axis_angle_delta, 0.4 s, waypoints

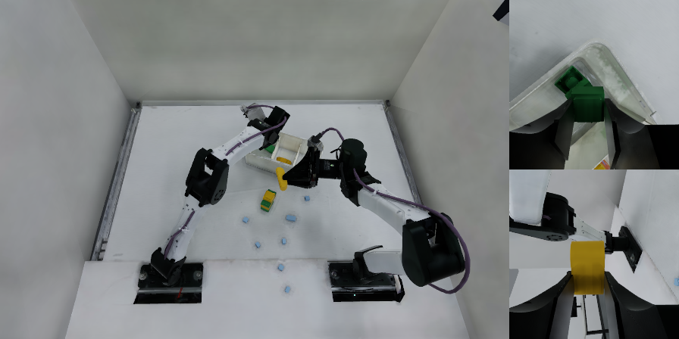R 233 -61 237, 16 98 -11, 11 -13 -99, 30. L 503 -4 66, 68 16 -72, 48 -84 27, 31. Camera -179 38 963, 52 0 -86, -1 -100 0

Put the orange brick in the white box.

right gripper: 0.0
left position: -0.2 0.3 -0.5; rotation: 0.58 0.77 0.26 1.1; gripper: 0.0
